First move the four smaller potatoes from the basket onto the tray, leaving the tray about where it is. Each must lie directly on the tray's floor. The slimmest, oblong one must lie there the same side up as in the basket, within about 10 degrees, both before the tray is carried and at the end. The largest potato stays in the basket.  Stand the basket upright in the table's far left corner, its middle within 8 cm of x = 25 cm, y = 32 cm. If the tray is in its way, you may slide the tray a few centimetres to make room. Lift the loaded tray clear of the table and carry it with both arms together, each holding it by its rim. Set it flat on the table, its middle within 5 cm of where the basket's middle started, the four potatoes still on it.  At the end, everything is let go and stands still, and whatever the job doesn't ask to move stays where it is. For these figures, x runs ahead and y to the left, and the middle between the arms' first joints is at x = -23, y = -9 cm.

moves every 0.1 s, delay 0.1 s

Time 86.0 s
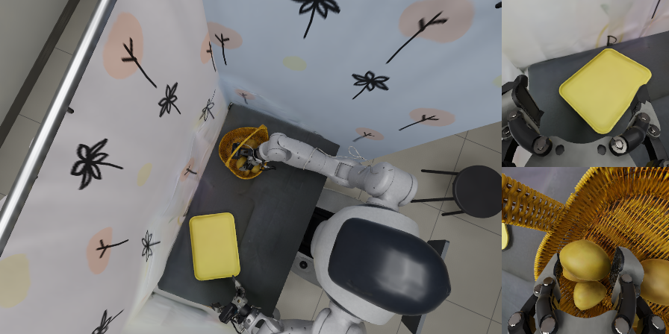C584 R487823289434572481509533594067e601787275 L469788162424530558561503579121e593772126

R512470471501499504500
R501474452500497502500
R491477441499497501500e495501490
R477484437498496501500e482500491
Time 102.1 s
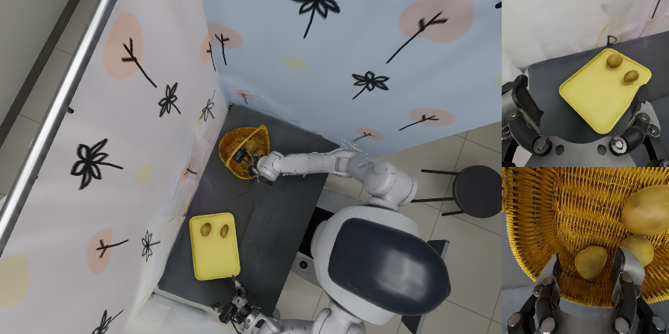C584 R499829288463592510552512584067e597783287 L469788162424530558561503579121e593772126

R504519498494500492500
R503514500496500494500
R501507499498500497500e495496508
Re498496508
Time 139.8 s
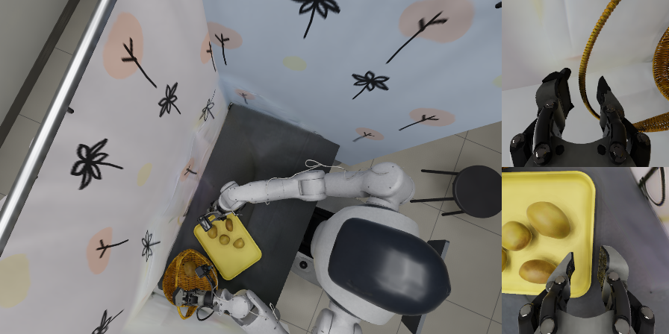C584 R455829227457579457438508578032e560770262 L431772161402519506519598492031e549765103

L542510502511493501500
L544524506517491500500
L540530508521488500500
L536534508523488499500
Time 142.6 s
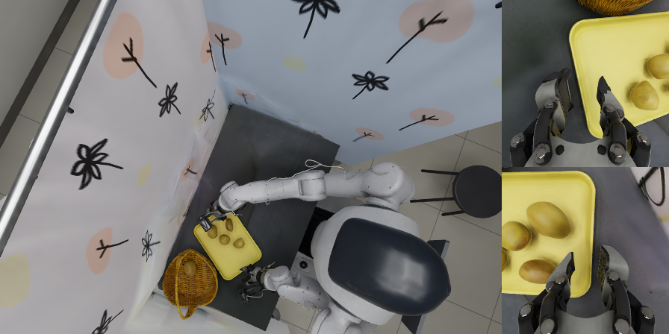C584 R455829227457579457438508578032e560770262 L489825165437577492461477589031e604769141

L498499500
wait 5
R499508500 L499507500
R498515500 L498515500
R500520500 L499520499
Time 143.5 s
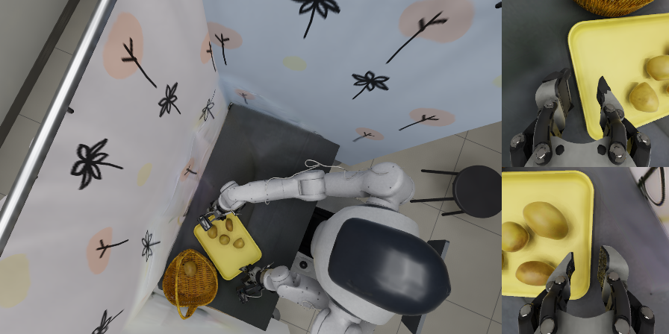C584 R455831227456579457438508578032e559769263 L488827166436577493462476589031e604770142

R500520499 L499521499
R500517499 L500518500
R500513499 L500513500
R500506499 L500507500e497502495
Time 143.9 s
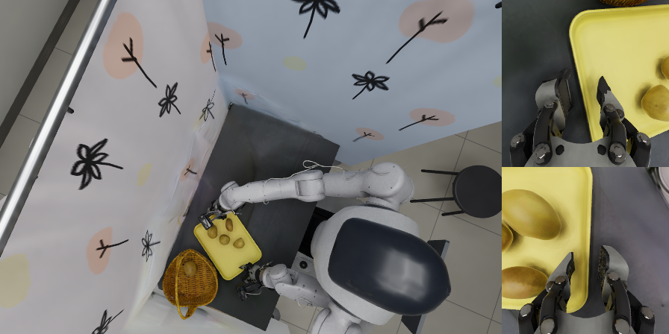C584 R455839227456579457438508578032e557767262 L487834166436577493462476589031e603771143

L500502499e497501494
R500499498
R500499498
hold
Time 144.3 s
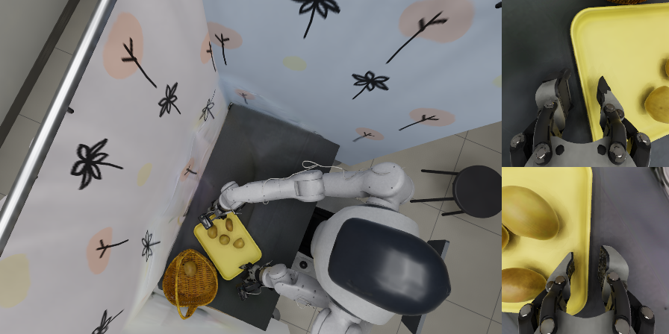C584 R455840227457579457438508578032e557767262 L487835165436577493461476589032e602771142

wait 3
R500500500499500500468 L500500500499500500468
R500500500499500500468 L500500500499500500468
R500500501500500500481 L500500501500500500482
R500500500500500500491 L499500501500501500493
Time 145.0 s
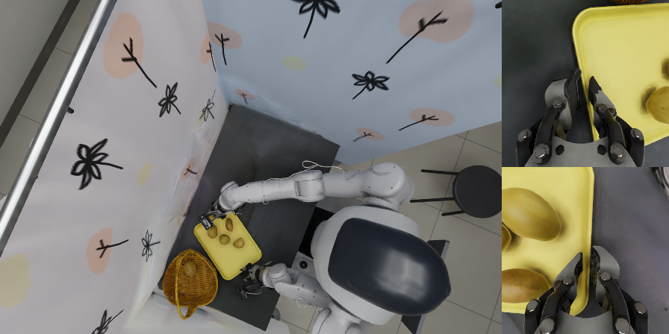C584 R455840227457579457438508578009e557767262 L488835165436577492461477589008e602771142

R500500500500500500491 L499500501500501500493
R500500500500500500491 L500500501500500500493
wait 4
R503495503 L500494503501501500493
R506490506500502499491 L501489505501502500493
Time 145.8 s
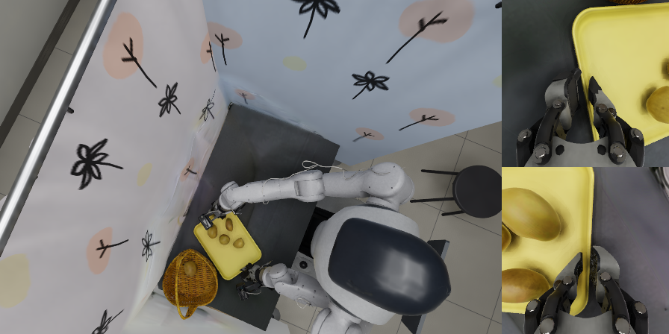C584 R455840228457579457438508578009e558767262 L488835165437577492461477589008e602771141

R510484513499505500491 L499483509500505501493
R513482519499506501491 L498481513500507501493
R518484529499509501491 L496483520500509500493
R521486535499512501491 L494485525500511500493
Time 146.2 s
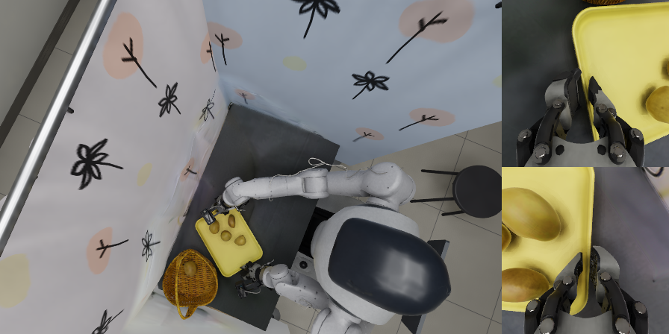C584 R459834235455580461444508582009e565774265 L487830170436577498469477592008e601771139

R523489540499513501491 L490487530500513501493
R525491543500514501492 L488489533500514501493
R526494544500514501492 L488492536500515501493e480511501
R526496543500514501492 L488494537500514501493e479511504
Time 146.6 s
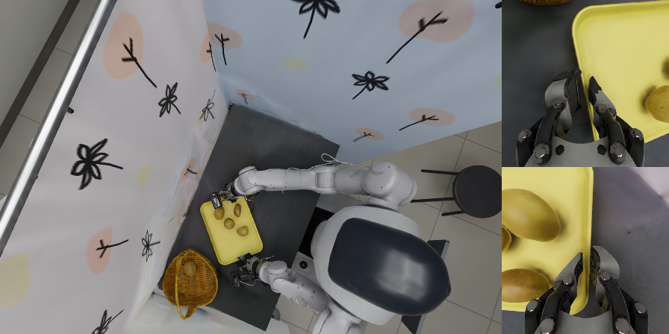C584 R469829251447580470461508592009e579782269 L484825183437577510487477597008e594775136

R527498543500514500492 L489496539501513500493
R527498542500514500492 L488496541500514501493
R528498541499514500492 L488496542500515501493
R528498541500514500492e531505510 L488497544501515501493
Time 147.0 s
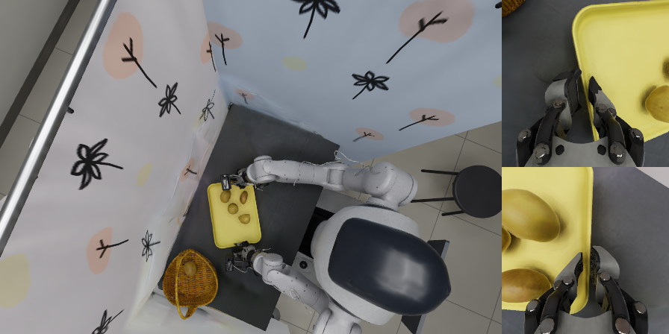C584 R480828272442580483483508598009e593786272 L480824201441577524510477597008e582780138

R528499541500514501492e530503510 L489497545501514501493
R528499540500514501492 L490498547500514500493
R528500539500514500492 L489498548500514500493
R528499538500514500492 L489497549500514501493
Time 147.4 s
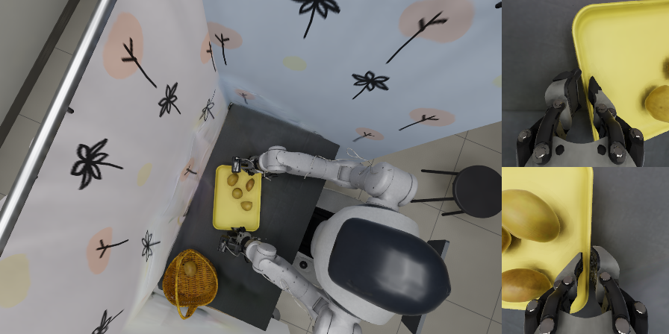C584 R490828286440580494501508600009e603787275 L477824217446577534527477593008e571783142

R527499537500514500492 L490497550501514500493
R527500536500514500492 L491498551501514500493
R526500534500514500492 L490498552501514500493
R526500534500514501492 L491499553501514500493
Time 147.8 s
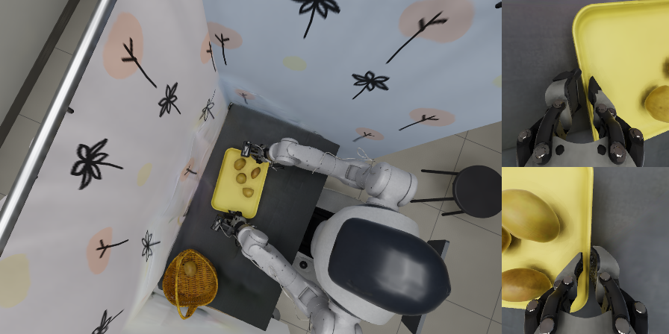C584 R501829302440580507522508597009e611788274 L473825237455577545546477586008e557784151

R525501533500514501492 L492499553500514500493e471493534
R525501532500514500492 L493499554500514501493e471490536
R523502531501514500492 L493500556501514500493
R522502531501514501492 L493501557501514500493
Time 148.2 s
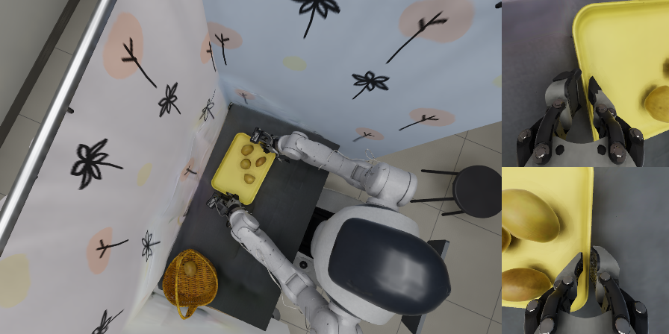C584 R511830316443580519542508590009e617787273 L470826258465577553563477574008e545781164

R520506528500513501492 L494504553501513500493
R519508525500512500492 L495506551501512500493
R515512519500510500492 L497510541500509500493
R511515515500508500492 L498512533500507500493
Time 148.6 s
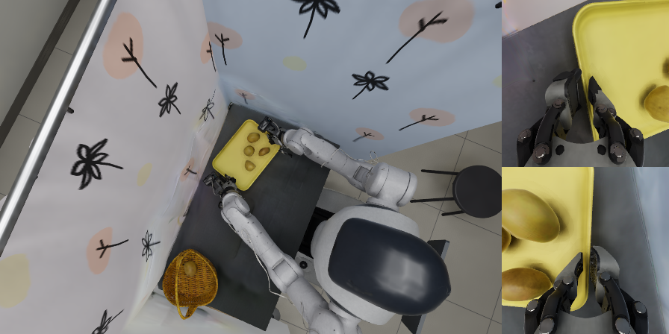C584 R519832328447580530558507581009e620787271 L468829279476577559576477561008e532772178

R507515508499505500492 L499513521500505500493
R503514504 L500511512
R501510502 L500508506
R500506500 L502506503e493493503
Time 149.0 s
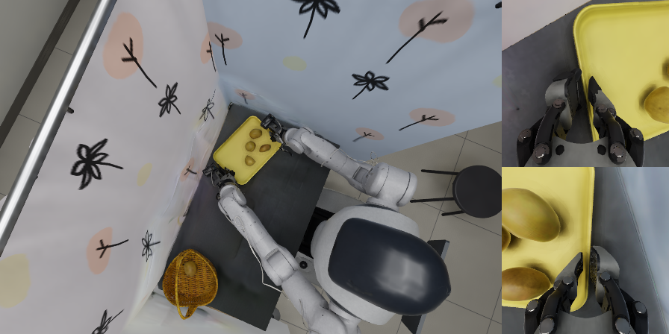C584 R522838332449580533563508578009e620788270 L467834286479577561580478556007e526763187

R500503500 L502503502e494496500
hold
hold
hold
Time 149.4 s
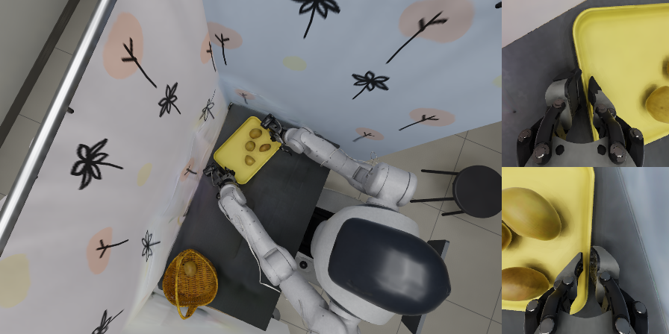C584 R522839332449580533563508577009e620788270 L468835286479577561580478556007e524762187

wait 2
R499501499500500500524 L501500501500500499526
R500500499500500500524 L501500501500500499526
R500500499500501500518 L500499500500500500519
L498501498
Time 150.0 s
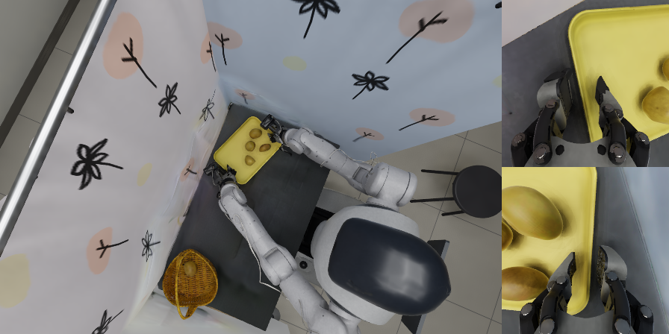C584 R522839331449580533563508577029e620788270 L469834287480576561580477556029e525762187

L499502498
L499501498
hold
R501491501 L499492499
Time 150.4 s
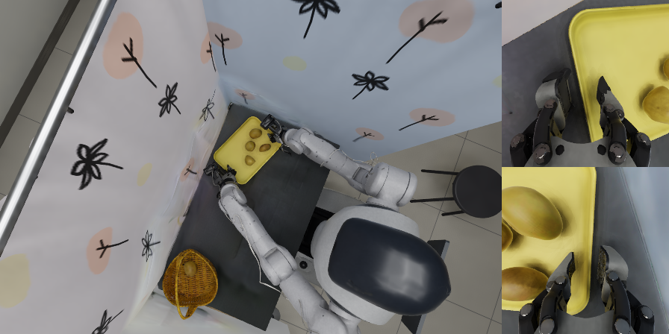C584 R522839331449580533563508577031e620788270 L468835287480577561580477556031e525762187

R501483500 L500484498
R504473498 L501474495
R508468496 L503468492
R509473496 L504474490
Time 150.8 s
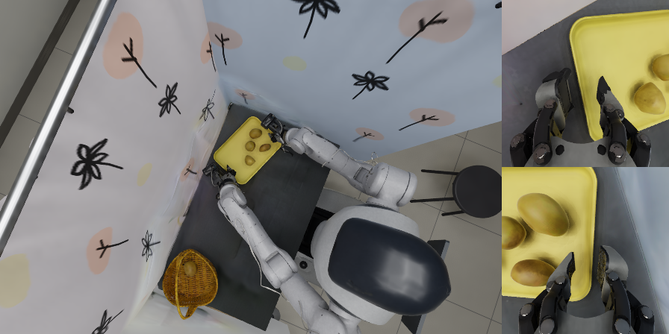C584 R523831330449580533563508577031e620787270 L469827285480577560580477556031e526766183

R510480496 L504481490
R508491497 L503492493e499505488
R503497500 L501497498e497501493
hold
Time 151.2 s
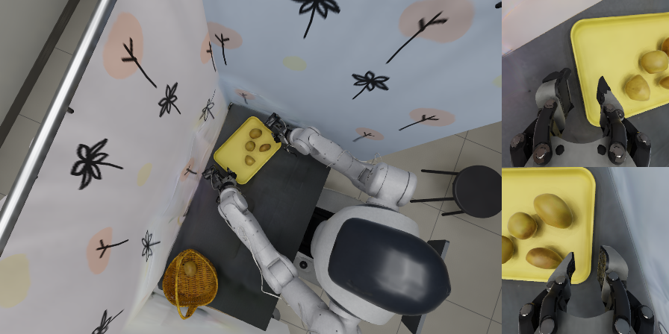C584 R525825328449579533563508577031e623787269 L470821282480577561579476556031e527769178

hold
hold
hold
hold
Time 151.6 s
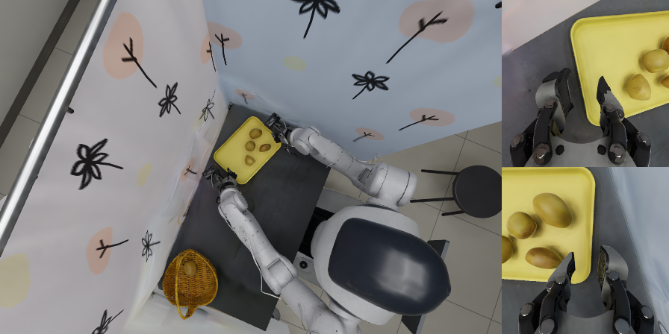C584 R525825328449579533563508577031e623787269 L470820282480577561580477556031e526769177

hold
hold
hold
hold
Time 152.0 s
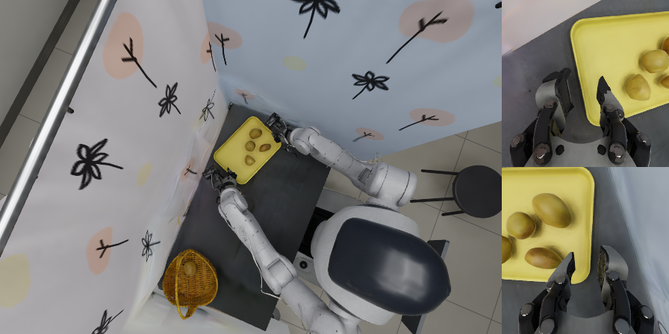C584 R526825329449579533563508577031e623787269 L470820282480577561580477556031e526769177

hold
hold
hold
hold
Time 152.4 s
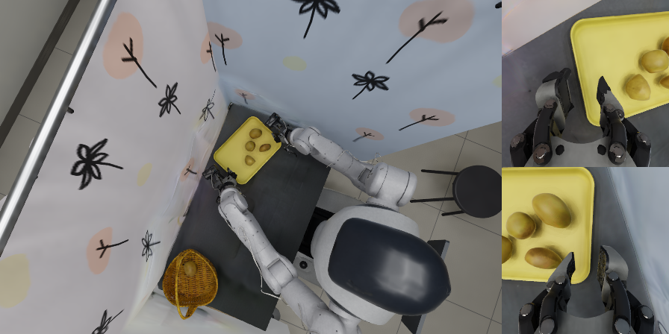C584 R526825329449579533563508577031e623787269 L470820282480577561580477556031e526769177

done
